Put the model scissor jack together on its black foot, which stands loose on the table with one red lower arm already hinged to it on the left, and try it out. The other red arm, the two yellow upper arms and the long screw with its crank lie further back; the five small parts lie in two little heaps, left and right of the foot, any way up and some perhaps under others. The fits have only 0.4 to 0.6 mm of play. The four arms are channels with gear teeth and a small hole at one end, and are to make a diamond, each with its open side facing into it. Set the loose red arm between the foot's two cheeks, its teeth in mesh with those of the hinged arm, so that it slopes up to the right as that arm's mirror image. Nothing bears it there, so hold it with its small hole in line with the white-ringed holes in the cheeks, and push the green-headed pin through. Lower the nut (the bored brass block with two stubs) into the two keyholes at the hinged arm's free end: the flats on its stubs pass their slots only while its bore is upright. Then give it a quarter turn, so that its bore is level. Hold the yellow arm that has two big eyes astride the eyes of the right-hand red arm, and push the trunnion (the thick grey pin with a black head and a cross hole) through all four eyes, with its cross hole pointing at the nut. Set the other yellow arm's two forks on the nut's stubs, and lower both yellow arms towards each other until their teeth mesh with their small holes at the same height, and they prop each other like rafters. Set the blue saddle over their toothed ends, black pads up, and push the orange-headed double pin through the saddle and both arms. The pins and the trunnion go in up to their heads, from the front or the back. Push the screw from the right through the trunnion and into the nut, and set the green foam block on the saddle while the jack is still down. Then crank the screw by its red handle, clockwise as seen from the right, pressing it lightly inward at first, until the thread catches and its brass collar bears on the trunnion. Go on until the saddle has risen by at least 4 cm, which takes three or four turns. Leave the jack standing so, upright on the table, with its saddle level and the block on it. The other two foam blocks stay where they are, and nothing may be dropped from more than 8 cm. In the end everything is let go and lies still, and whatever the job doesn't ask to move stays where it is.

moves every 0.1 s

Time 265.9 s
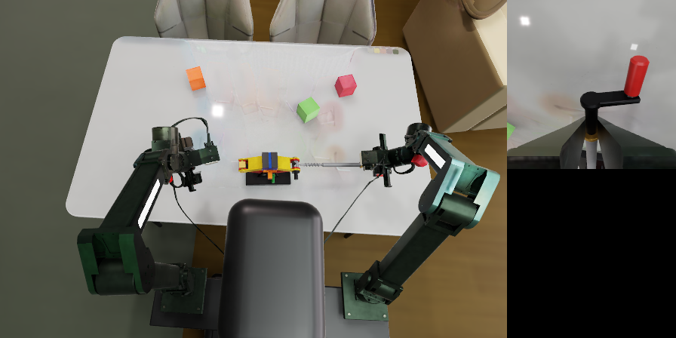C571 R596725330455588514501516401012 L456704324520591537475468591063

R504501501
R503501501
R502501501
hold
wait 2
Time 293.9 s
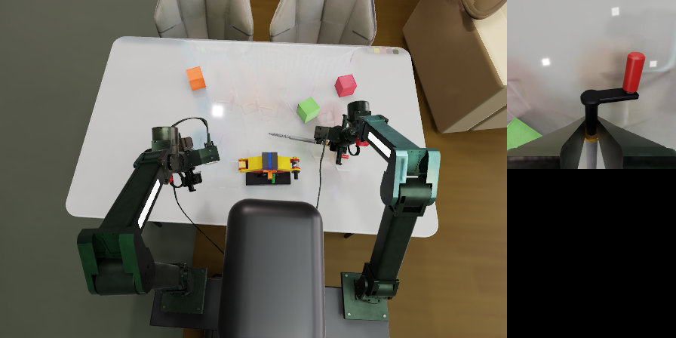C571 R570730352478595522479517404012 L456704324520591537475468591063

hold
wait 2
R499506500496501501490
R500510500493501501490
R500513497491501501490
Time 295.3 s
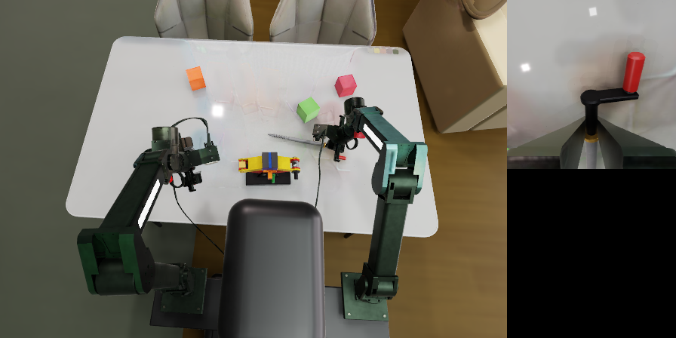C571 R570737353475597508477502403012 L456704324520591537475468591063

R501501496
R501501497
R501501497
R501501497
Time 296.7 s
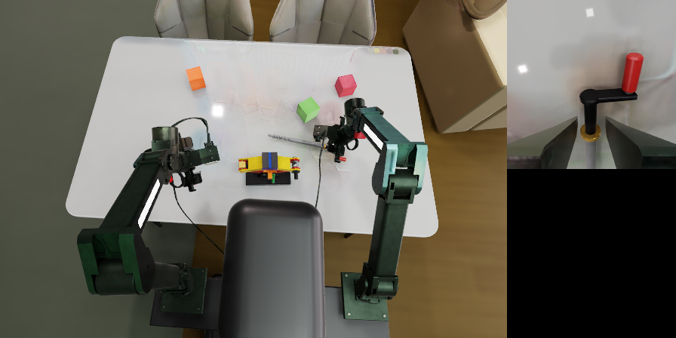C571 R570737352475597506477500403029 L456704324520591537475468591063

hold
hold
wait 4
R500484501
R500468500
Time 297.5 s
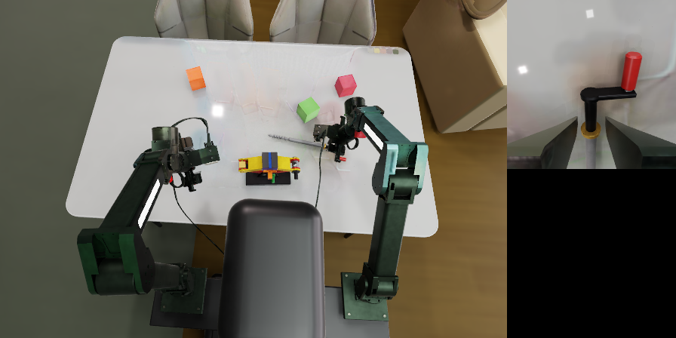C571 R570734352476597506477500403029 L456704324520591537475468591063

R493462492509492501500
R486467484516485501500
R479482478523477502500
R476492480529474502500
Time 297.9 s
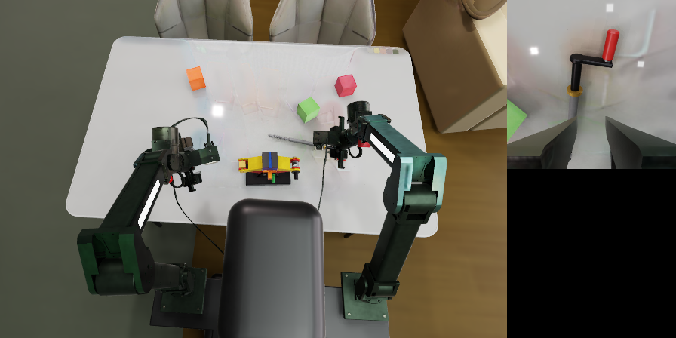C571 R565724344473594519496519402029 L456704324520591537475468591063

R475495481531472503500
R475493483533472502500
R475491482533472503500
R475490481533472502500
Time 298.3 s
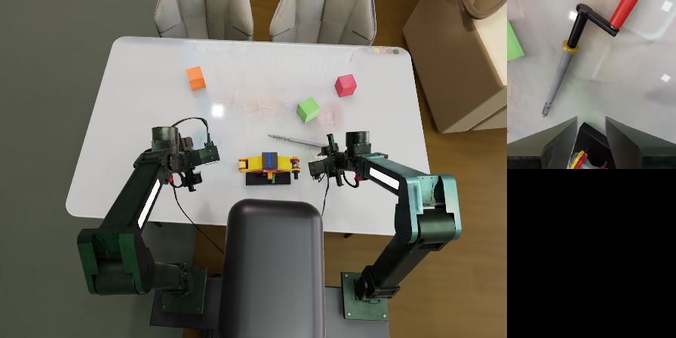C571 R558723335462584539524549416029 L456704324520591537475468591063

R474489479533471502500
R474489478533471502500
R474489477533471503500
R474489476533472502500
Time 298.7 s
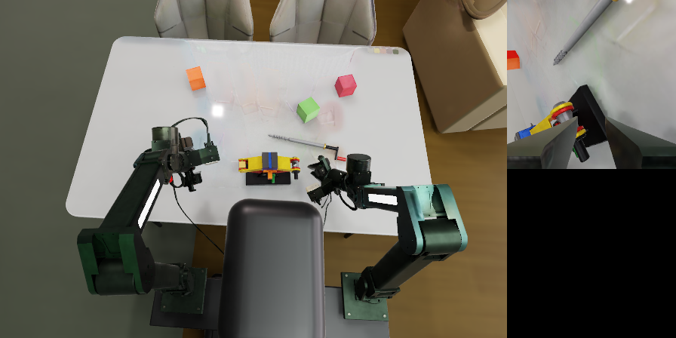C571 R548721324441562551547578459029 L456704324520591537475468591063

R474489475533472502500
R474490473533472502500
R483492483522481502500
R493493494511492501500
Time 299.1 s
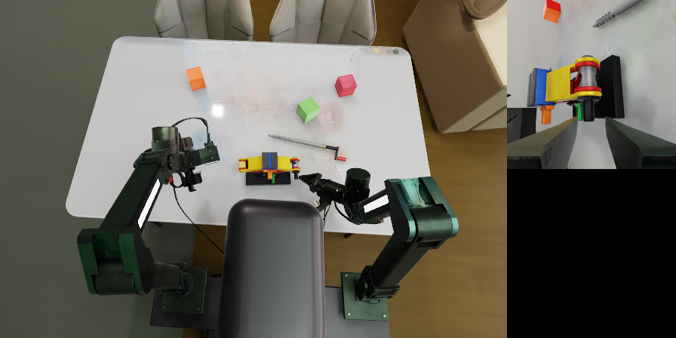C571 R540719316425545549551586499029 L456704324520591537475468591063

R499496500503498500500
hold
R500500498
R500500497
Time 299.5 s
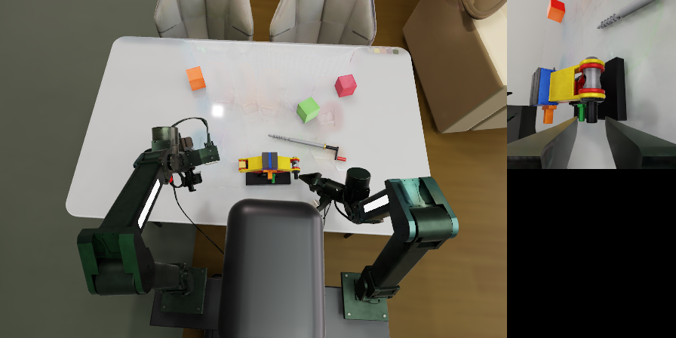C571 R540719316425544549551586501029 L456704324520591537475468591063

R500500498
hold
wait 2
R496502502
R493504504
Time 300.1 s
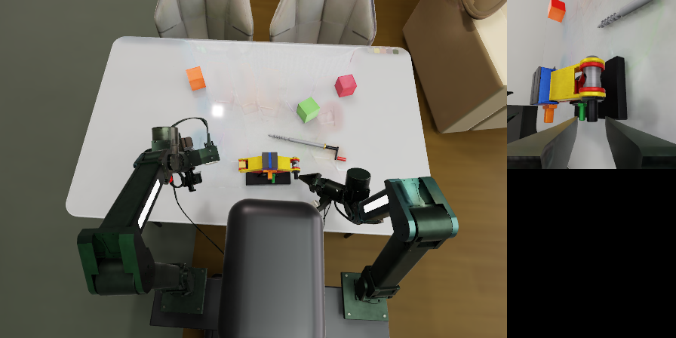C571 R540718316424544549551586501029 L456704324520591537475468591063

R491506506
R493505507
R494505507
R495505506
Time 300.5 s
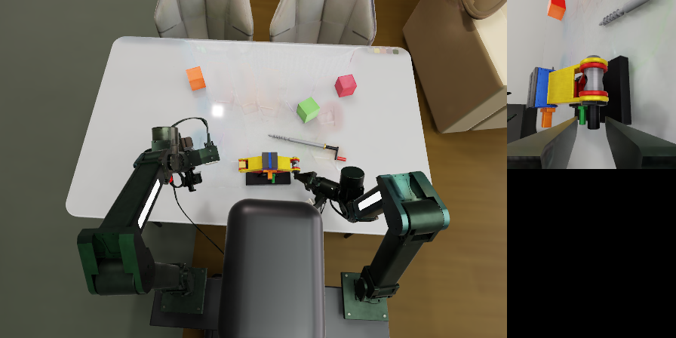C571 R536720318424544548550586502029 L456704324520591537475468591063

R495505505
R494504505
R496503505
R498502504
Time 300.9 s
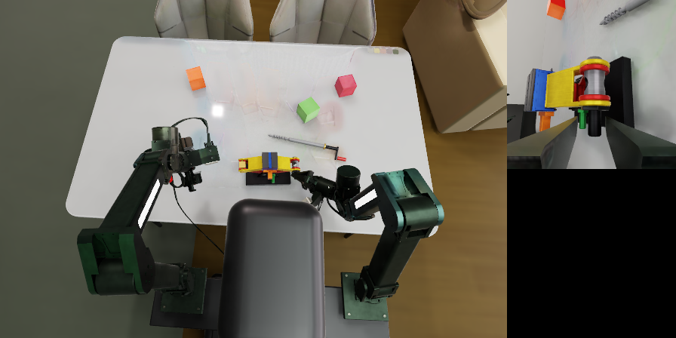C571 R535721319424544548551586502029 L456704324520591537475468591063

R500502502
R500502501
R500502501
R500502501
R500502501
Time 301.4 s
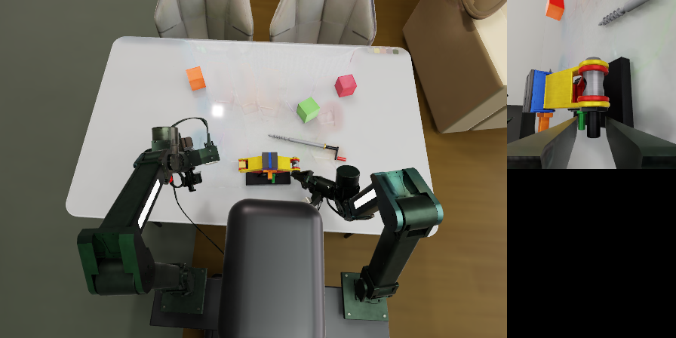C571 R535721319424544548551586501029 L456704324520591537475468591063

hold
hold
hold
R500500500500500501471
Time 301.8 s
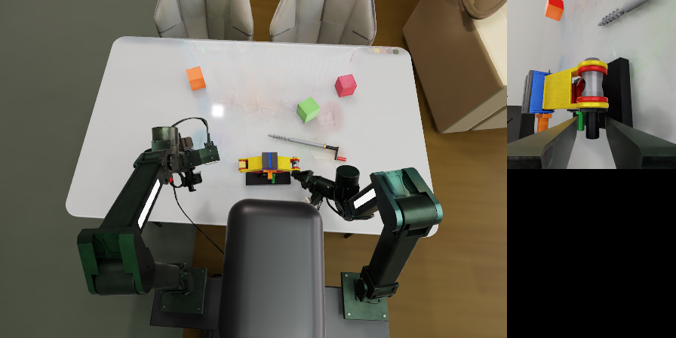C571 R535722320425544549551586501029 L456704324520591537475468591063

R500500500500500501471
R500500500500500500484
R500499500500500500488
R500499500500500500488
R500499500500500500488
hold
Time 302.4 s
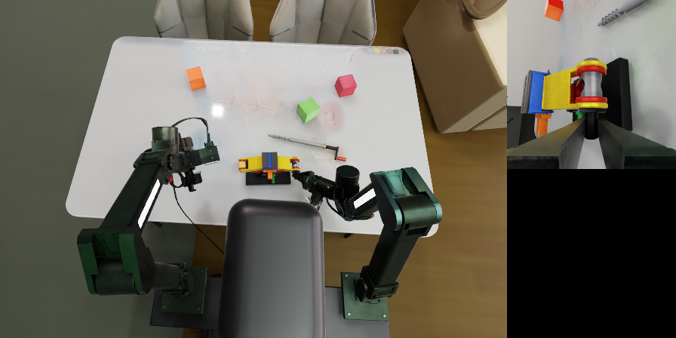C571 R535722320425544549551586501013 L456704324520591537475468591063

hold
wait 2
R500500500501500493490
R500500500501500486490
R501501501501500481490
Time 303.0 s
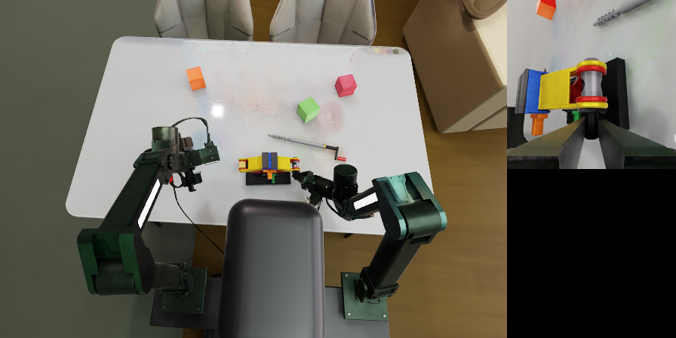C571 R535722319430552549560580500013 L456704324520591537475468591063

R501501502501500479490
R501501502501500479490
R502501502501500479490
R502501502501500480490
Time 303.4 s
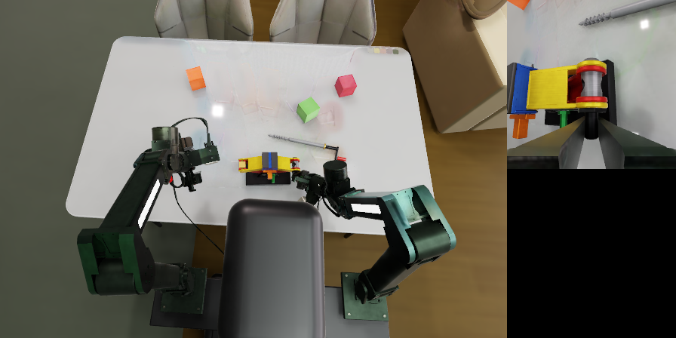C571 R535722319446568549579562500013 L456704324520591537475468591063

R501501501501500480490
R501500502501500479490
R501500502501500479490
R502500501501499479490
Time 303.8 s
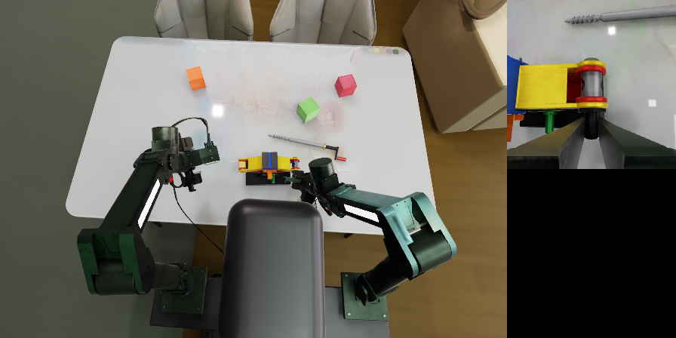C571 R535723319466580549592539500013 L456704324520591537475468591063

R502500501501499480490
R501500501501500480490
R501500501501500479490
R501500501501500479490
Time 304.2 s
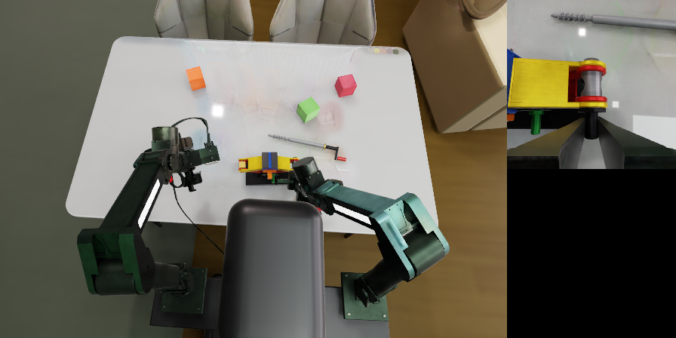C571 R536723319487586550599515501013 L456704324520591537475468591063

R502500501501500480490
R502500501500500480490
R502500501500499479490
R502500501500500479490
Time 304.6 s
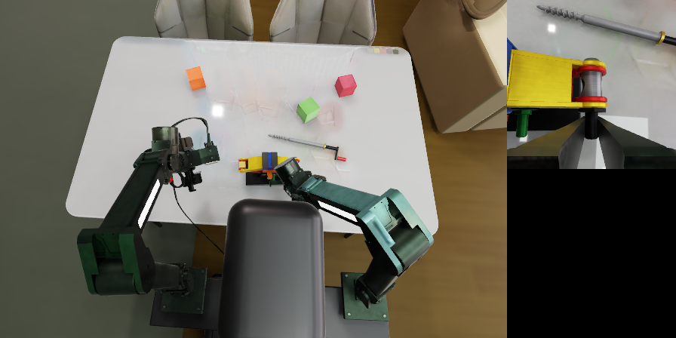C571 R536723319506586550600492501013 L456704324520591537475468591063

R502500501501500479490
R501500501500500487490
R501500501500500494490
hold
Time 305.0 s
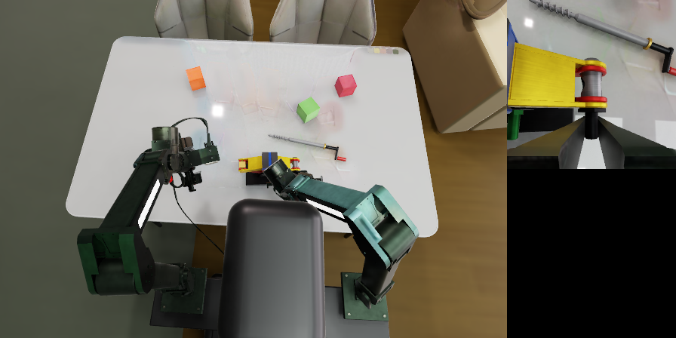C571 R537723319521584550597475501013 L456704324520591537475468591063

hold
hold
R499500501500499499515
R500500501500499499515
